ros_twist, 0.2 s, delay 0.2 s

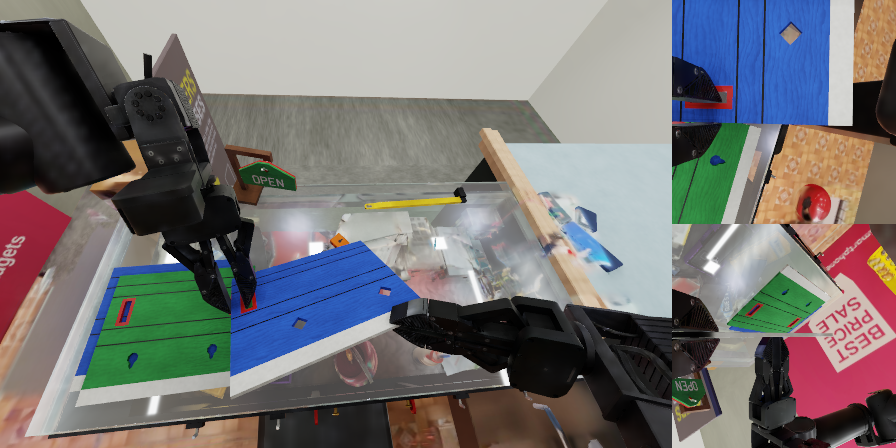R 204 -80 346, 31 89 -34, 56 12 82, 5. L 254 139 292, -56 -12 -82, -29 96 5, 18. Camera 164 26 656, 50 -10 -86, -8 -99 7

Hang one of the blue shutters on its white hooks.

right_twist: {linear: {x: 0.000, y: 0.000, z: 0.000}, angular: {x: 0.00, y: 0.00, z: 0.00}}
right_gripper: {position: 0.000}
left_twist: {linear: {x: 0.000, y: 0.000, z: 0.000}, angular: {x: 0.00, y: 0.00, z: 0.00}}
left_gripper: {position: 0.008}
